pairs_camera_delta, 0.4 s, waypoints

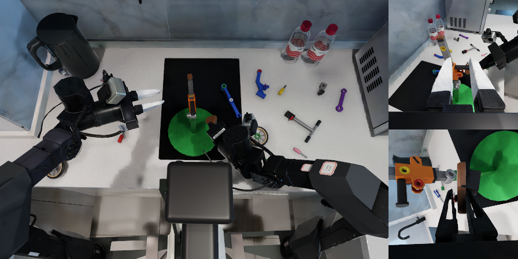R 52 -1 763, -43 -48 77, 49 59 64, 10. L -89 -79 628, 93 -28 24, 34 90 -28, 17. Camera 929, -1 -32 -95

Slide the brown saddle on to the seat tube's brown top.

R: position x=-22 y=-53 z=-78 rotation rx=+11.6 ry=-17.1 rz=+5.4 grip=-10 | L: position x=+2 y=+0 z=+0 rotation rx=+0.0 ry=-0.1 rz=+0.4 grip=-1
